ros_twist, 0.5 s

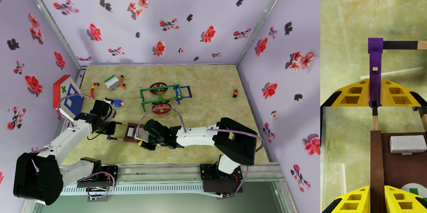R 145 89 61, 10 69 -72, 99 -16 -1, 17. L 215 257 63, 25 -5 -97, -15 -99 1, 12. Camera -106 -5 847, 50 -1 -86, -1 -100 0

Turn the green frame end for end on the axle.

right_twist: {linear: {x: 0.000, y: 0.000, z: 0.001}, angular: {x: 0.00, y: 0.00, z: 0.00}}
right_gripper: {position: 0.000}
left_twist: {linear: {x: -0.002, y: -0.014, z: 0.001}, angular: {x: 0.00, y: 0.02, z: -0.01}}
left_gripper: {position: 0.000}
